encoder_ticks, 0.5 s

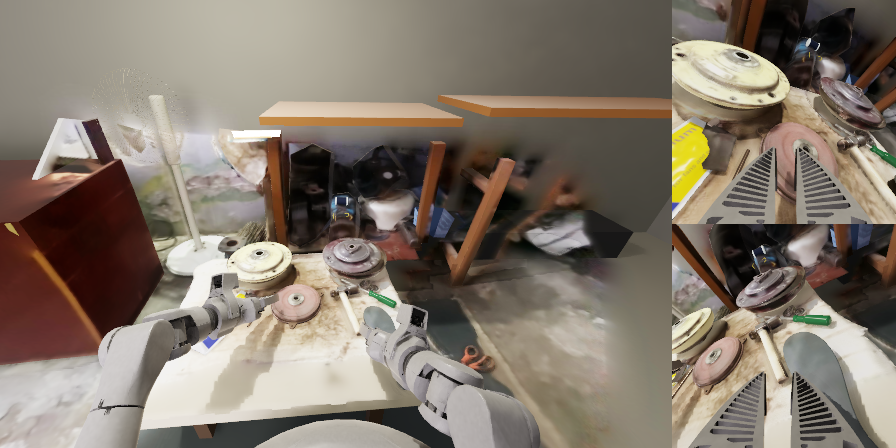R joints -74 19 -6 -134 8 -60 -6, 511 -73 76, 78 21 -59, -6 -91 -41, 33. L joints 51 8 -12 -107 -23 58 -17, 627 207 66, 77 -36 -52, -15 -90 40, 23. Base. Camera 37 26 665, 87 -1 -50, 0 -100 1
1210,2268,1977,519,2141,1362,1980,33,2627,2143,1910,827,1789,2705,1854,23,0,0,2048

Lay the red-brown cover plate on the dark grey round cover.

1230,2336,1972,626,2305,1507,1821,18,2633,1969,1805,800,1739,2728,1963,13,0,0,2048
